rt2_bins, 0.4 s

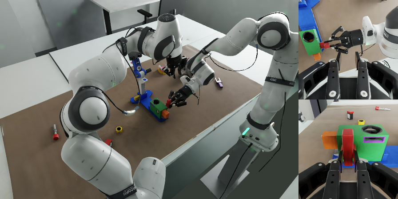R 368 -30 62, -3 97 -25, 100 2 -2, 22. L 373 -65 274, 3 -31 -95, -17 -94 30, 33. Camera -175 522 868, 57 -42 -70, -59 -81 0

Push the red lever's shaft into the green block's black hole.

0 128 123 129 128 128 128 172 128 128 128 128 128 128 157
